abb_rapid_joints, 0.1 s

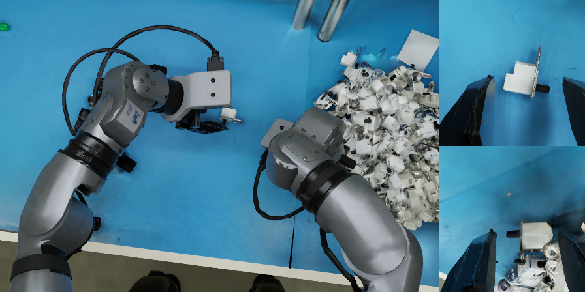R joints -95 -30 97 26 33 76 63, 298 -152 23, -15 -27 -95, 90 -44 -2, 41. L joints -75 30 -53 48 -20 19 -62, 376 17 29, 9 -67 -74, -99 -16 2, 43. Camera 173 -9 837, 18 3 -98, 15 -99 0
T_ROB_R: MoveAbsJ [-95.0,-29.8,96.5,26.0,32.9,76.1,62.9], vmax, fine, tool0;
T_ROB_R: g_MoveTo 40.7;
T_ROB_L: MoveAbsJ [-74.6,29.5,-52.8,47.7,-20.4,19.5,-62.2], vmax, fine, tool0;
T_ROB_L: g_MoveTo 43.5;

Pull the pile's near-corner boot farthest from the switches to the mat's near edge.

T_ROB_R: MoveAbsJ [-93.1,-30.1,95.9,25.7,32.7,76.2,61.0], vmax, fine, tool0;
T_ROB_L: MoveAbsJ [-75.1,26.9,-53.3,52.2,-19.4,17.1,-61.5], vmax, fine, tool0;
